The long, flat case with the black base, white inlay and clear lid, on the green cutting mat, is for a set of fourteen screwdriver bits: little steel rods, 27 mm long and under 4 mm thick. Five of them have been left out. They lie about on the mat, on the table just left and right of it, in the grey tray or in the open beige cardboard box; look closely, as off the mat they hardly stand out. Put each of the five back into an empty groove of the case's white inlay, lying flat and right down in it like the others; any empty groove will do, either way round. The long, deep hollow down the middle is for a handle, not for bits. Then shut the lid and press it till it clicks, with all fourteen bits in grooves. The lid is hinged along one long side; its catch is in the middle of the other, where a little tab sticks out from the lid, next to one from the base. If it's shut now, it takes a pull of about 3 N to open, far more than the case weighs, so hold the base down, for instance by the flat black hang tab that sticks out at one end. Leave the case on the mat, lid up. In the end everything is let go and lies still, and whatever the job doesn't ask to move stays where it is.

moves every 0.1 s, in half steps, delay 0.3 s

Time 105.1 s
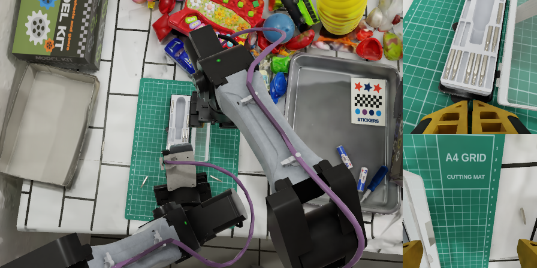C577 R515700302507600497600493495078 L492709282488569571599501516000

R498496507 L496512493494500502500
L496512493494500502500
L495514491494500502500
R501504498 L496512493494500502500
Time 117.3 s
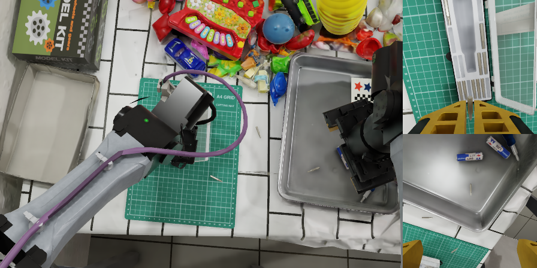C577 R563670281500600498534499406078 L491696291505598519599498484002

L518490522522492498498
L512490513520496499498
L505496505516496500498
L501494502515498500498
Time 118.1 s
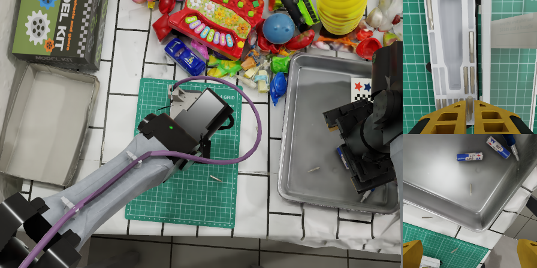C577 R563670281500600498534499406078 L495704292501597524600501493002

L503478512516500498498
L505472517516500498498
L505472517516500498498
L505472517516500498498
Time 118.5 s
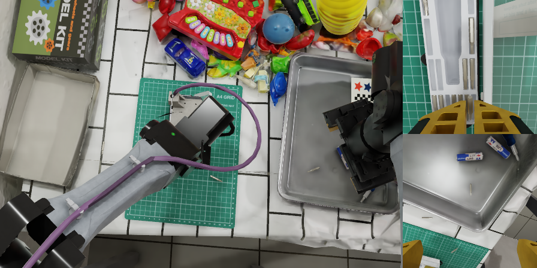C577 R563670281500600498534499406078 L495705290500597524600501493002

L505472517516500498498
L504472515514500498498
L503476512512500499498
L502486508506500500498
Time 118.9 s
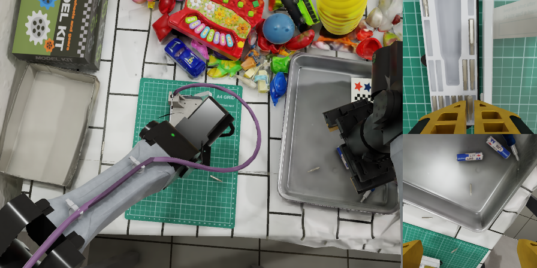C577 R563670281500600498534499406078 L495705291501597526600501493002

L501496504
hold
hold
hold
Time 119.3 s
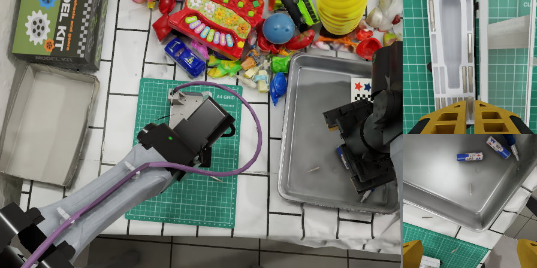C577 R563670281500600498534499406078 L495702292501595531600501493002

L501506498
L502510493496500501498
L504516491
L503518489495500503498
L501520489495498503498
L497520490495498503498
L496520493495498503498
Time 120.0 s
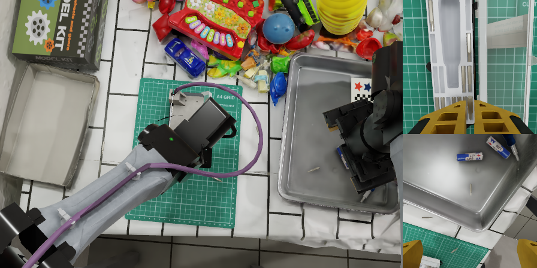C577 R563670281500600498534499406078 L496702292501595531600501493002

L494520493495498503498
L494520493495500503498
L494520493495500503498
L494520493495500503498
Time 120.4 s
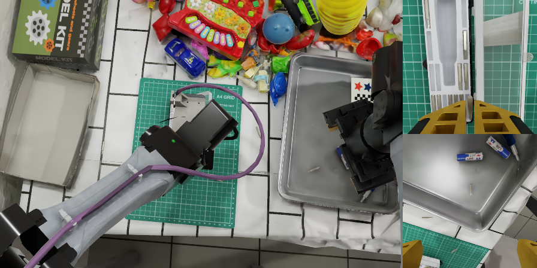C577 R563670281500600498534499406078 L497702291502595531600501493002

L495518495495500503498
L497512497
L499504498
hold
hold
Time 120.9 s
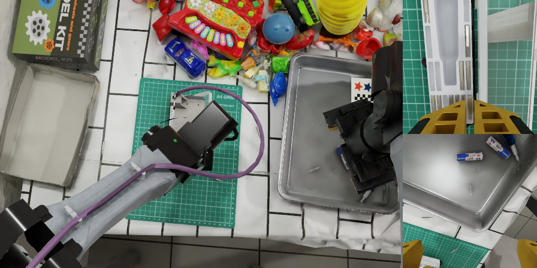C577 R563670281500600498534499406078 L496704290500596529600503493002

L501504498
L501508496498500501498
L501508496
L501508498497500503498
L501506496
L500504494
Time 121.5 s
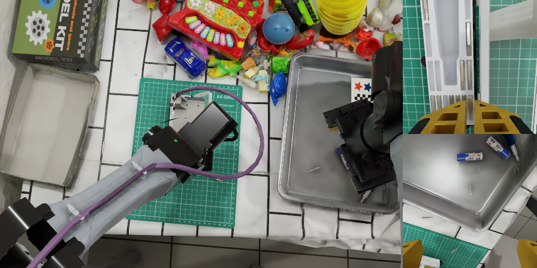C577 R563670281500600498534499406078 L496705290499596529600503493002

L502500491497502503498
L501500489
L500500485495504503498
L500500484495504505498
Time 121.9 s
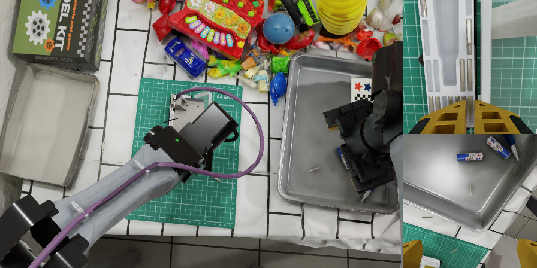C577 R563670281500600498534499406078 L495706290498596528600504493002

L497504482493504506498
L497508482493504506498
L496508485493502506498
L496508485493502506498
L496508485493502506498
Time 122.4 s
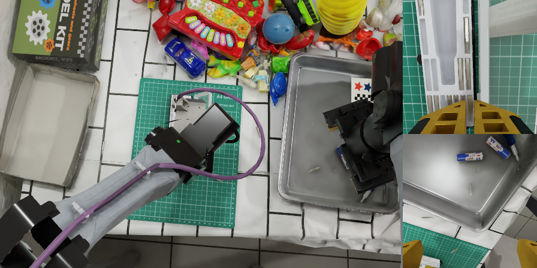C577 R563670281500600498534499406078 L496706290499596528600504492002

L496508485493502506498
L496508486493502506498
L496508486493502506498
L500500500500500500498
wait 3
L499498498
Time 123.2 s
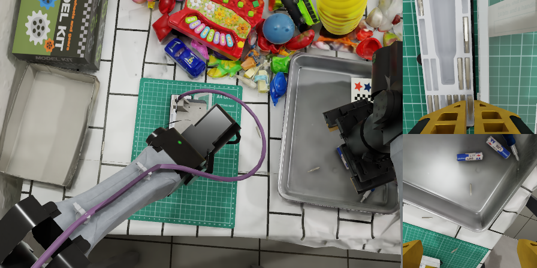C577 R563670281500600498534499406078 L496706289498596529600505492002

L497494497
L497496495498500501498
L495496491497500503498
L495496489
L494496487497502503498
L495498489
L497500488
L497500488
L497500488
L497500488
L497500488
L495500491
L495500491
L494500493
L496500493
L494500493
L495500495496500501514
L497500495496500501507
L497500495
L501502496
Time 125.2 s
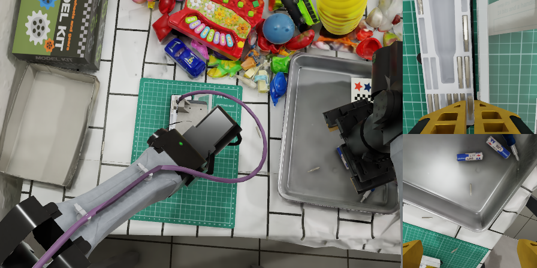C577 R563670281500600498534499406078 L496706289497596529599506492004

hold
hold
hold
L499494498498506499500
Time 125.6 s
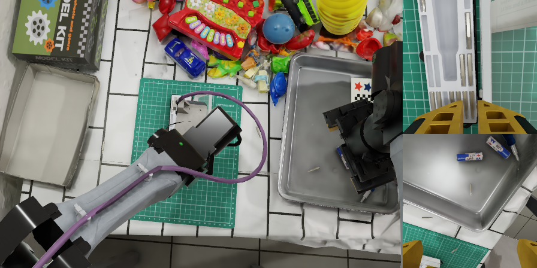C577 R563670281500600498534499406078 L495706289496596528599506491008

L501490498498514499500
L503478497496528499506
L503468497494542500506
L508458498493552498500
L514446507498556494500
L523436517504556493500
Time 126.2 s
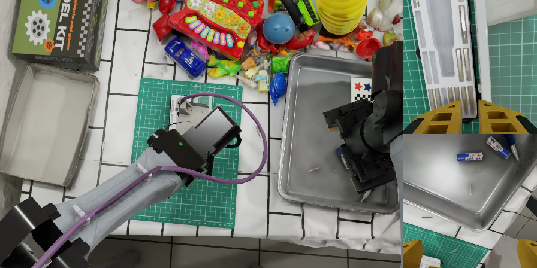C577 R563670281500600498534499406078 L495706286497597523598507481013

L531430523508558490500
L535430522510558489500
L534436518510558489500
L535440514510558489500
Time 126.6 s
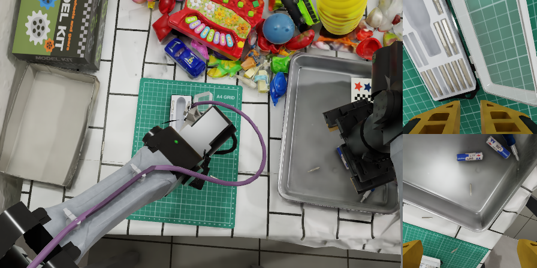C577 R563670281500600498534499406078 L495703282500599513589506456013

L538442511510560489500
L541444508510560491500
L543446507510560491500
L546454502510560491500
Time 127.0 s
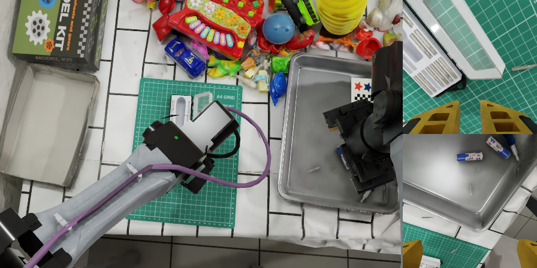C577 R563670281500600498534499406078 L497699280504600508575502433013

L546462500508560492500
L546472500507560494500
L546478500507560494500
L546490500507560496500
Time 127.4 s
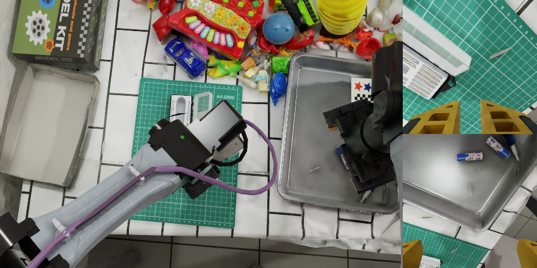C577 R563670281500600498534499406078 L501695276506600504554500416013

L543500499506560498500
L542506503506560498500
L543510507508560498500
L540514512507560496500
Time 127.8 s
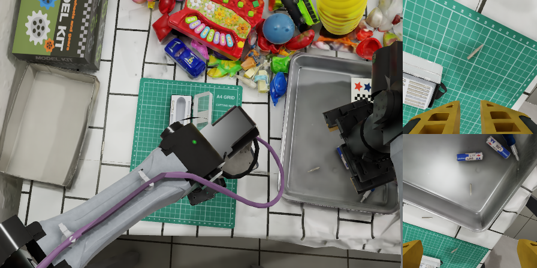C577 R563670281500600498534499406078 L504695273505600499528498404013

L537516515507560496500
L534518520509560495500
L533518524509558495500
L534512526511544493500
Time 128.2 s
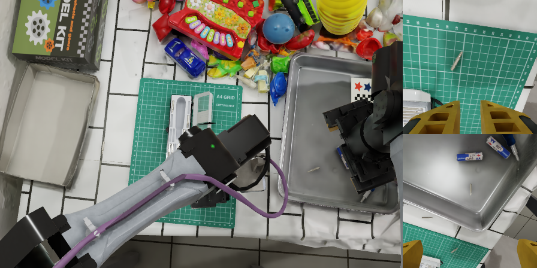C577 R563670281500600498534499406078 L507699270501600496501496400013

L533510531513540493500
L533508532514536490500
L533508537514536490500
L533508539514532490500
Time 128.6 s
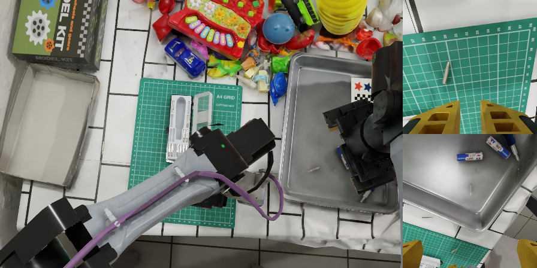C577 R563670281500600498534499406078 L507702269497600493479492403013

L534510541516532490500
L534510543516530490500
L535506545518524489500
L534502543518516489500
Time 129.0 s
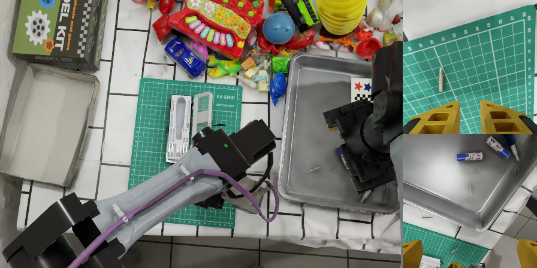C577 R563670281500600498534499406078 L506705269495599491465490407013

L534498543520510489500
L534496543520508489500
L534496543520506489500
L534496543518506489500
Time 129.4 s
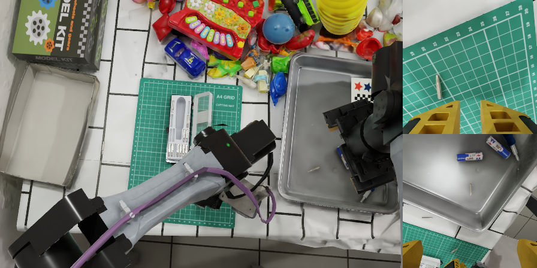C577 R563670281500600498534499406078 L506706269494599491458489410013

L531496537516504490500
L522498527513502493500
L512500515507500496500
L506500507
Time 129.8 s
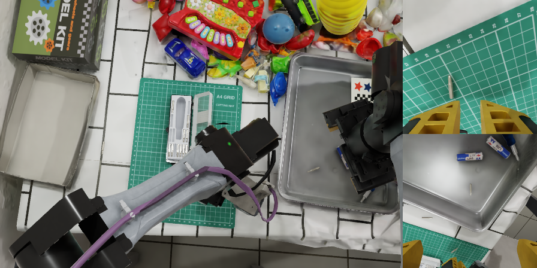C577 R563670281500600498534499406078 L509705272497600496455495411013

L503500503
hold
hold
hold
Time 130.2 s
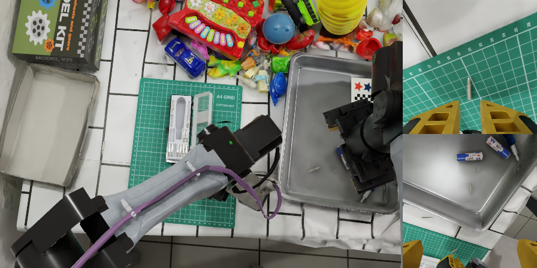C577 R563670281500600498534499406078 L511705274499600499455499411013

hold
L496506501499494498500
L493510504501490496500
L491514506501488496500
L488516501499486498500
L485520500498488499500
L485524498498490501500
L484524496498492501500
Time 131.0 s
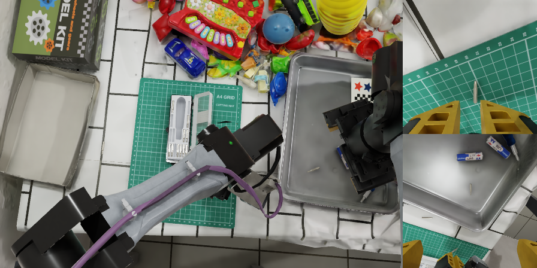C577 R563670281500600498534499406078 L512706275501600501456501410013

L486520493496492501500
L486516493496492501500
L486514493497492503500
L483514492495492503500
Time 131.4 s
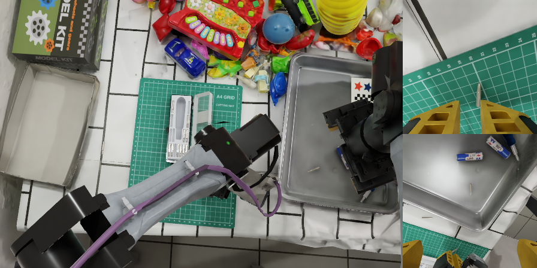C577 R563670281500600498534499406078 L512708276503600502457503410013

L483514492495492503500
L485512491497494503500
L490508494
L497502497
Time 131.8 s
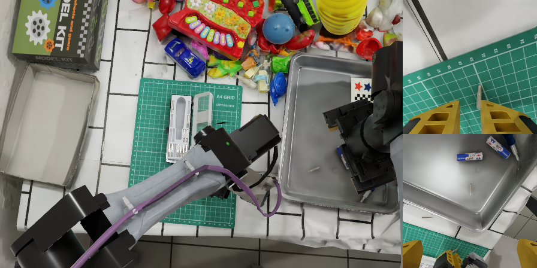C577 R563670281500600498534499406078 L511708276502600501459502409013

hold
hold
L499502498498500501500
L499508498
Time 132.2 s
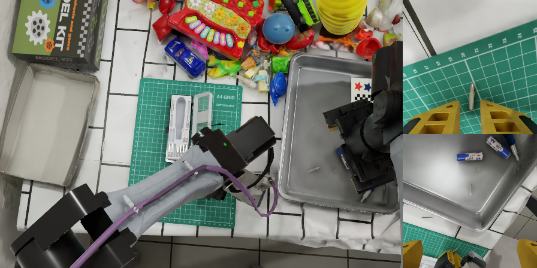C577 R563670281500600498534499406078 L510710275501600501460501408013

L497512497497500503500
L497516495
L495516495495502503500
L495516495495502505500
L500500500500500500500
hold
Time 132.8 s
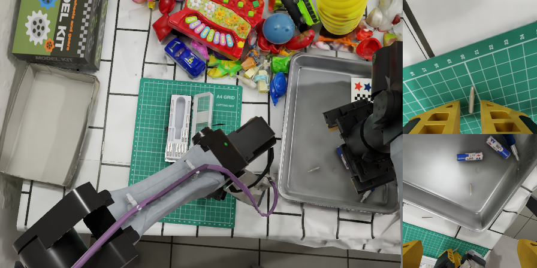C577 R563670281500600498534499406078 L510711275500600500461500408013

hold
hold
L500502500500500500487
L500502500500500500487
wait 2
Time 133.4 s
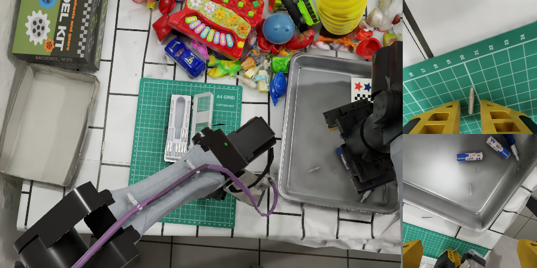C577 R563670281500600498534499406078 L510711275500600500461500408003

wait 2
L498496499501492502498
L498490499501484504498
L496478501502470506498
L494466502503460510498
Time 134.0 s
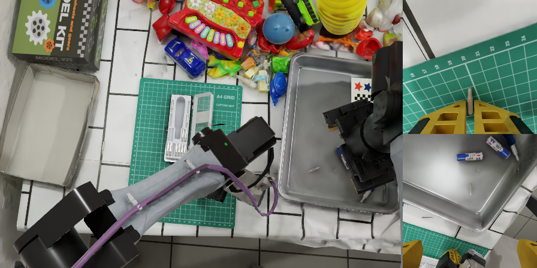C577 R563670281500600498534499406078 L510711275501600500461500408002

L491456505501452512498
L489448505502448514498
L485450504500446515498
L476452502500446516498
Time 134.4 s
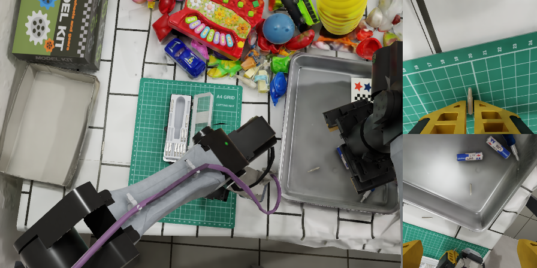C577 R563670281500600498534499406078 L510709276499600500477500403002

L470454506498446517498
L467456507499444519498
L466458511496444518498
L463460510496444518498
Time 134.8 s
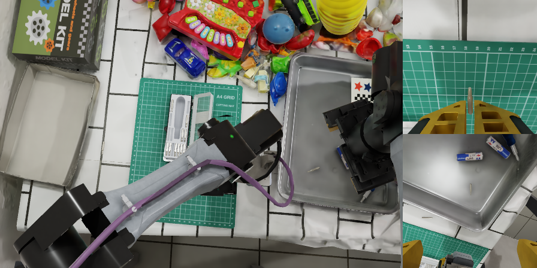C577 R563670281500600498534499406078 L509703277496600500503500400002

L461464510494444518498
L459464511494446518498
L461468510494446516498
L459470509492446517498
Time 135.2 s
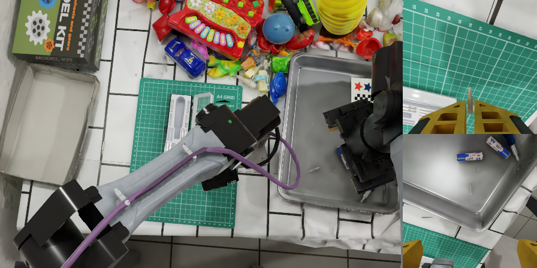C577 R563670281500600498534499406078 L506699280491600497531499405002

L459472509492446517498
L461472510490446515498
L463474508489448513498
L465476507489448511498
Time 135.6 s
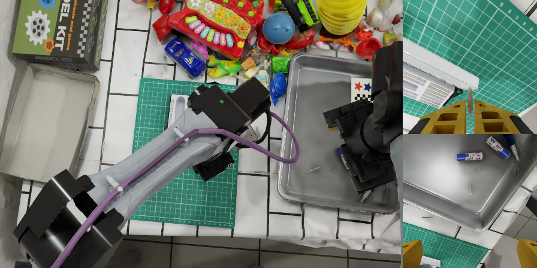C577 R563670281500600498534499406078 L501697283488599492555500417002

L468480504486448510498
L470482504486446508498
L472484503486446508498
L472486503484446508498
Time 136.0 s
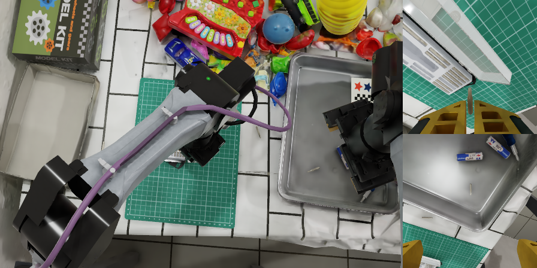C577 R563670281500600498534499406078 L496696287486598486576502434002

L477488506483446507498
L477492506483446505498
L481496505485446504498
L485500504485448504498
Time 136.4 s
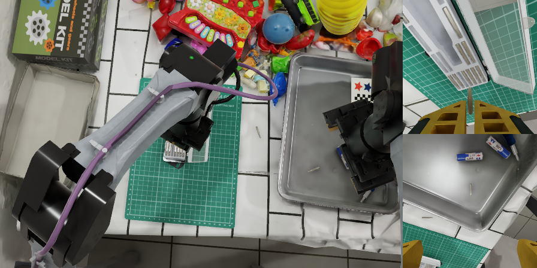C577 R563670281500600498534499406078 L491697291489597479591501458002

L492500502484456502498
L498502501486462502498
L503500503488476501498
L506498507492486500498
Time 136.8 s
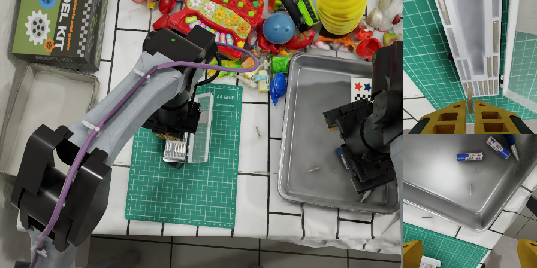C577 R563670281500600498534499406078 L488700295494596472598501483002

L506496509494494500498
L503494505494498500498
L504494507
L504494507
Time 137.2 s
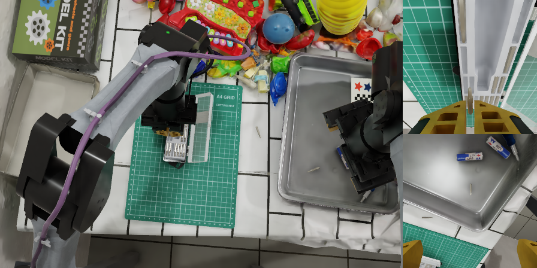C577 R563670281500600498534499406078 L488702297496595469600501492002

L502494506
L501492502
L499488498
L501486496
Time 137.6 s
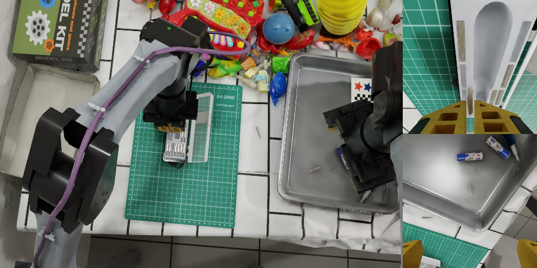C577 R563670281500600498534499406078 L489704299497595469600501493002

L500484494
L500484492
L500484492
L500484492
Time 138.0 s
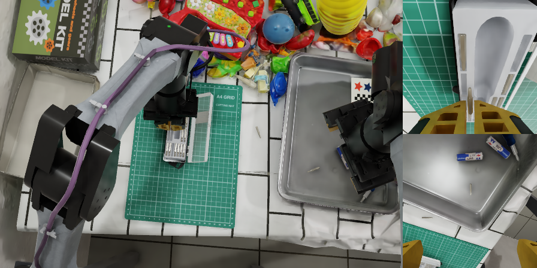C577 R563670281500600498534499406078 L489705300497595469600501494002

L499486490494500502498
L499492488494502502498
L497496490
L498498494
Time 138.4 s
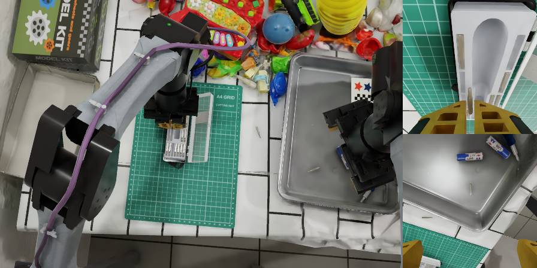C577 R563670281500600498534499406078 L489703300497595469600501494002

hold
hold
hold
hold
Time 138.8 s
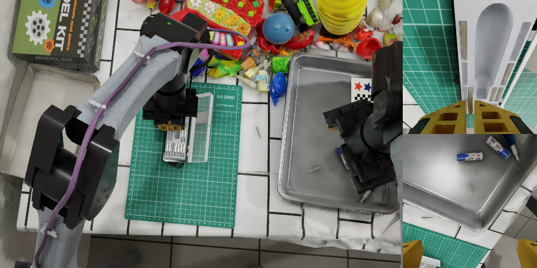C577 R563670281500600498534499406078 L488703299496594467600502493002

L500502506
L499506511501502498498
L498508515501504496498
L496508516
L494506518501504496498
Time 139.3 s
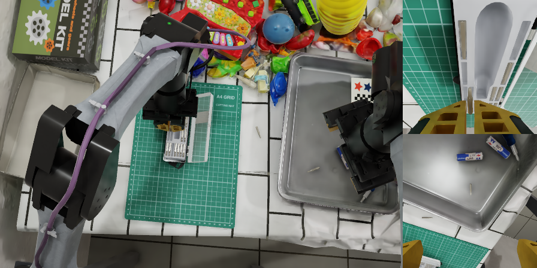C577 R563670281500600498534499406078 L488703299496594467600501493002

L494506516
L497504511
L498502507
L497502505
